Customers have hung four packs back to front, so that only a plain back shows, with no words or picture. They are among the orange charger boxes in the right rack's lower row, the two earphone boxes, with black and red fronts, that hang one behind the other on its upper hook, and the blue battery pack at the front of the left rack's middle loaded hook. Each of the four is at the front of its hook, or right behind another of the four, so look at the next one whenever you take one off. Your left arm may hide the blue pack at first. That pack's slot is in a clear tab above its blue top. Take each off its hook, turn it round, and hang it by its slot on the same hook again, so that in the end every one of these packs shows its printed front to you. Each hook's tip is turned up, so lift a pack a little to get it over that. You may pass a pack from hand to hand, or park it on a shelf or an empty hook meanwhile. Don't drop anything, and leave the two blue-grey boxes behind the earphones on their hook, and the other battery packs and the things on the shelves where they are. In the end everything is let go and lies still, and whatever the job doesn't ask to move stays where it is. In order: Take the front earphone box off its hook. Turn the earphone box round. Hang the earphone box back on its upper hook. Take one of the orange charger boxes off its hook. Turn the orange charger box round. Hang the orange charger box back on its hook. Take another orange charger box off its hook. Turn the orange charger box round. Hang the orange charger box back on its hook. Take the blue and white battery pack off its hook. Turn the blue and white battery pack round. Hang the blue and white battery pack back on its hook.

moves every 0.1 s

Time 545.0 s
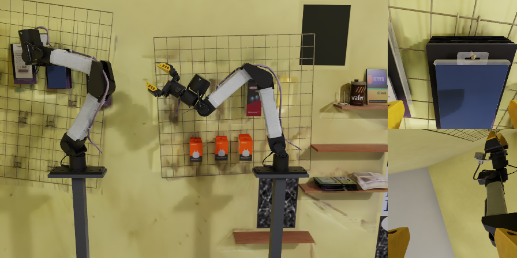C512 R452521610415451519447579469075 L339508644497505600600498503093

R497501489501496500500
R498501493501497499500
R499500496
R499500496
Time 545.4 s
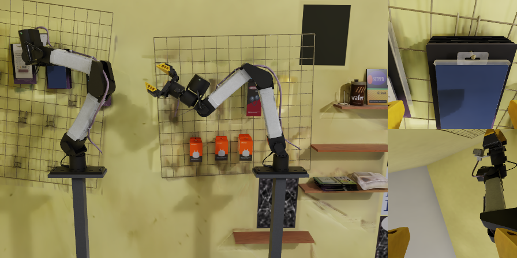C512 R452522608415451517448579468075 L339508644497505600600498503093

R499500497
R499500498
hold
hold
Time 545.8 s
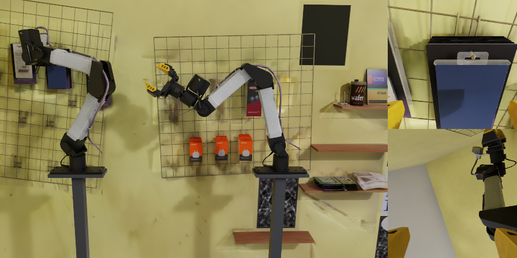C512 R452522607414451516448580468075 L339508644497505600600498503093

hold
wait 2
L504502507
L509504515
L507505513
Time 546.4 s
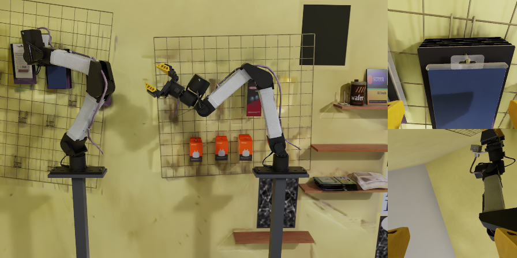C512 R452522607414451516449580468075 L340509647499505600600499501093

L506506511499497498500
L506505510499497499500
L508505511
L505503507
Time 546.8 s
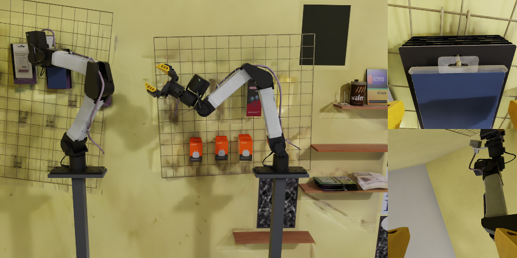C512 R452522607414451516449580468075 L342510651498506600600499502093

L502502503
hold
L502501499
L503501499
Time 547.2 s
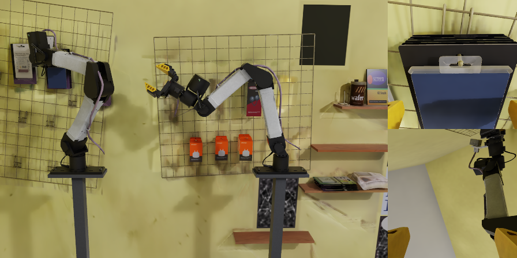C512 R452522607414451516449580468075 L342511651496506600600499504093

L503499502
L503497506
L501496508
L498495508
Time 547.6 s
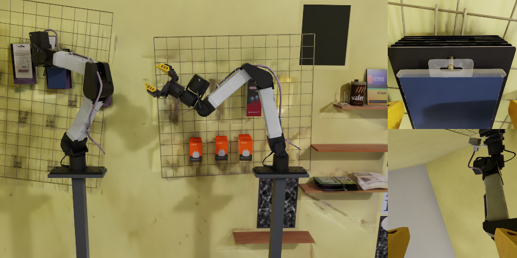C512 R452522607414451516449580468075 L344511653497506600600498503093

L496494508
L496492507
L497490504
L499488501
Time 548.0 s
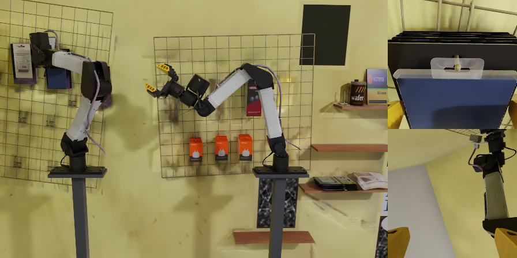C512 R452522607414451516449580468075 L343512655497508600600496503093

L500487500502500502500
L500487500502500502500
L501488500502500503500
L501488500502500503500
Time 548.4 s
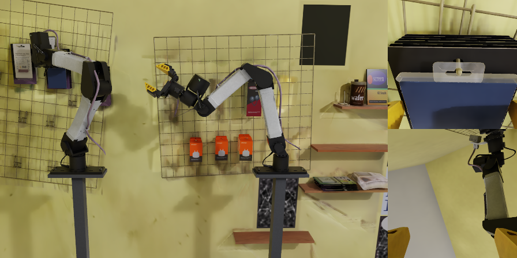C512 R452522607414451516449580468075 L342511655496507600600497504093

L501490500
L500494500
L500498501
L499500501
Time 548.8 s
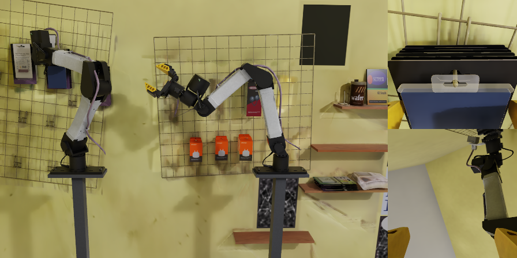C512 R452522607414451516449580468075 L343509655496506600600498504093

L499500500500500500475
L500500500500500500475
L500499499500500500487
L500499499500500500490
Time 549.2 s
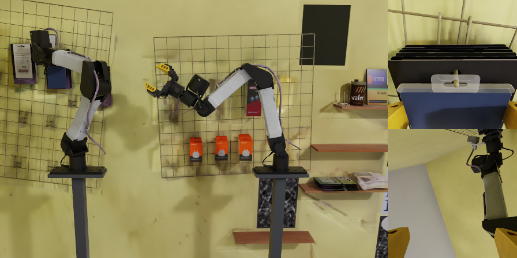C512 R452522607414451516449580468075 L343509655497506600600498504080

L500499500500500500490
L500499499500500500490
L500495499
L500491500
L501493500
L500497500
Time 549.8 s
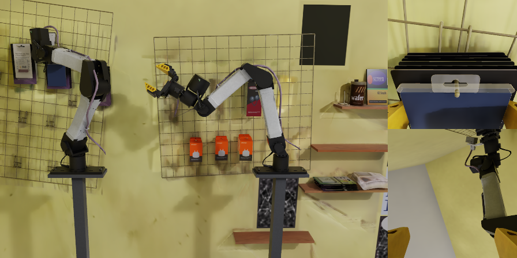C512 R452522607414451516449580468075 L342507655497506600600498504080

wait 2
L501498499
L501498499
L501498499
hold
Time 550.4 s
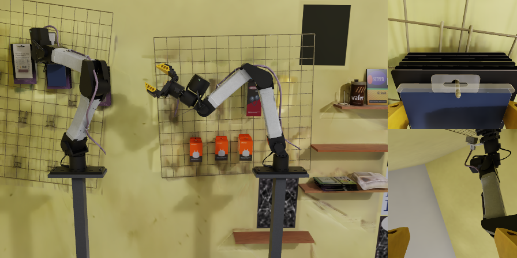C512 R452522607414451516449580468075 L342507655497506600600498504080

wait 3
L501498497
L501497494
L502497494
L502497492
L503497490
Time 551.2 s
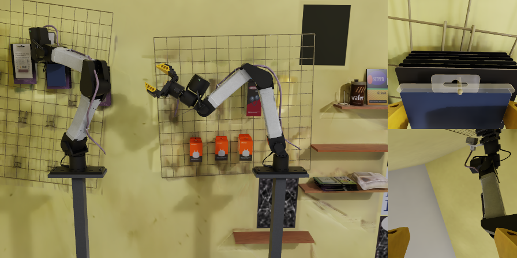C512 R452522607414451516449580468075 L342507654496507600600496505080

L504497488
L505497489
L506497493501502502490
L506497495501502502490
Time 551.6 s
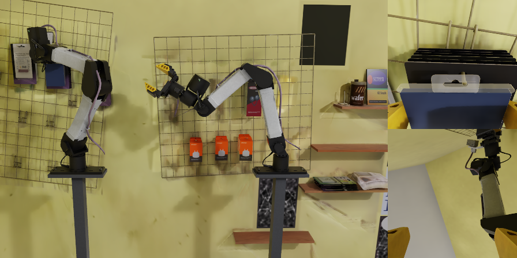C512 R452522607414451516449580468075 L341507652495507600600496505080

L506498496501502502490
L506498496501502502490
L506498497501502502490
L505499498
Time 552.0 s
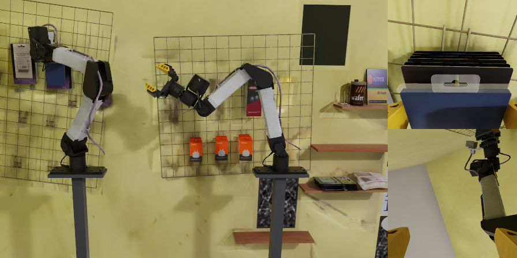C512 R452522607414451516449580468075 L343506651496506600600497504080

L501502500
L498503501
L497504501
L497504501
L497504501
L497504501
L497504501
L497504501
L498504501
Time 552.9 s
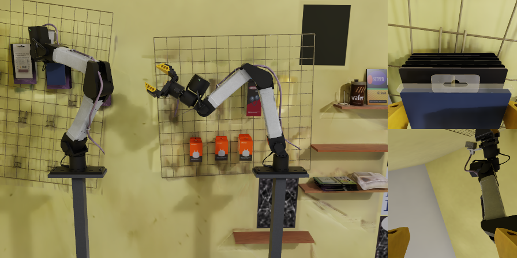C512 R452522607414451516449580468075 L343505651497505600600498503080

L498503501
L499503501
L499503501
L499503500
L499503500
L499502500
hold
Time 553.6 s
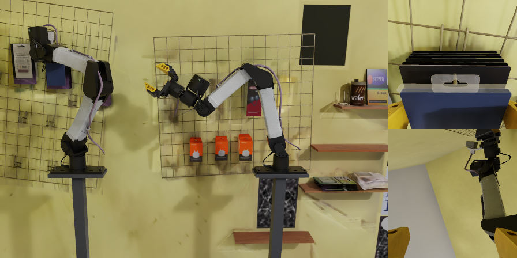C512 R452522607414451516449580468075 L343506651497506600600498503080

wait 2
L500499485
L501498470
L505498475
L527485486502502497490
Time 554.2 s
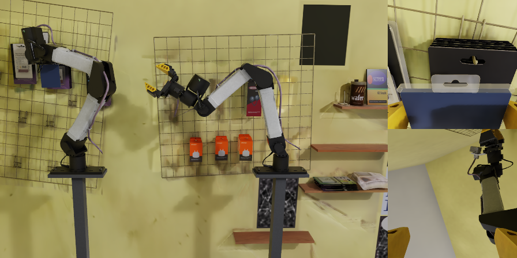C512 R452522607414451516449580468075 L340507644492507599599494509080

L542477494504501490490
L537477495504499490490
L537474495505497486490
L537474495506495481490
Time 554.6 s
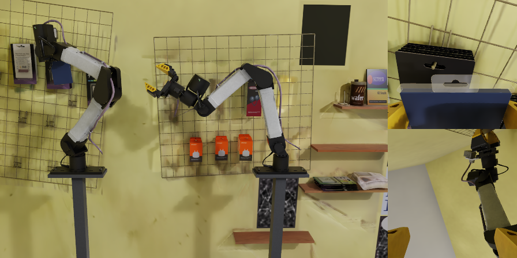C512 R452522607414451516449580468075 L352503642494504600598484507080

L528476496505495484490
L529476493507495482490
L533476492509496480490
L540477490512499477490
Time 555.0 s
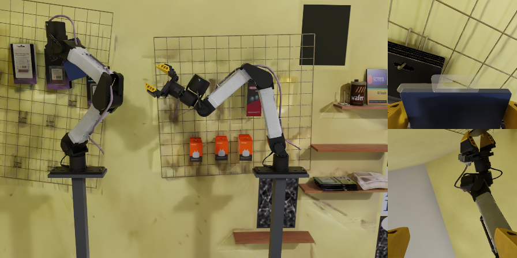C512 R452522607414451516449580468075 L363498642494499600594467505080

L540479487514500477490
L533486486516502476490
L526494488515504476490
L521497487515506477490
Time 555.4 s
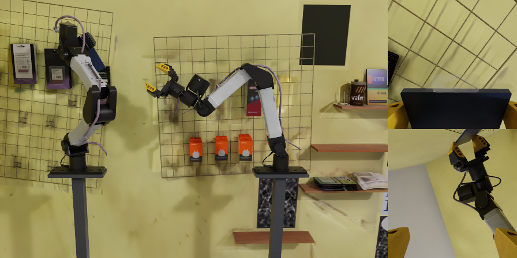C512 R452522607414451516449580468075 L378493638503482598587453488080

L520497486516508479490
L519497485516509482490
L519498484516511484490
L516499484515511486490
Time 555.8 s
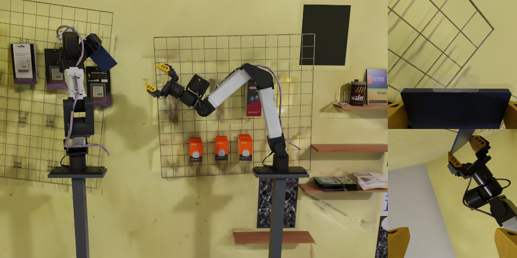C512 R452522607414451516449580468075 L388493634517463591576446464080

L515500484514512487490
L515500484514514489490
L515500484513515490490
L517501484511517491490
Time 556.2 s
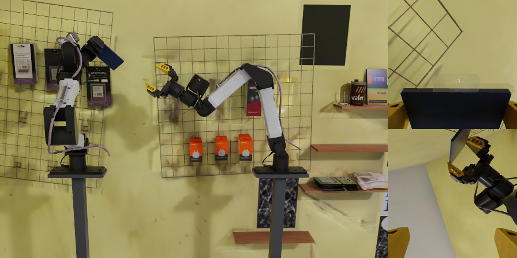C512 R452522607414451516449580468075 L394493629529446579565450442080

L520502483510520492490
L520501482510520492490
L520501482510522493490
L520501482509522494490
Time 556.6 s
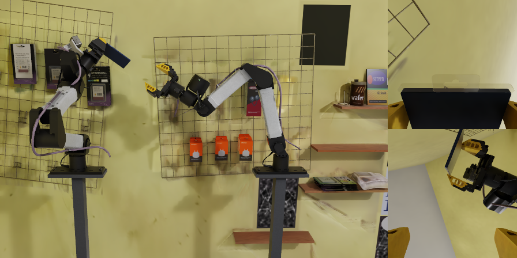C512 R452522607414451516449580468075 L401493623541433562547458422080

L521502483507523495490
L522504486504524496490
L520504490503521497490
L517505496500518498490
